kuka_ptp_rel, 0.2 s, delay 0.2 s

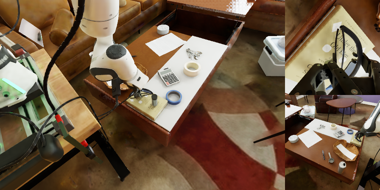R joints -43 71 14 -125 4 204 -10, 421 -164 77, 24 8 -97, 54 82 20, 51. Camera 149 -591 699, 35 51 -79, 76 -65 -9

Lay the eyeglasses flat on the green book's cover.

PTP_REL {A1 0.05, A2 0.57, A3 -0.04, A4 0.56, A5 -0.04, A6 0.00, A7 -0.07}
GRIP(12.0)
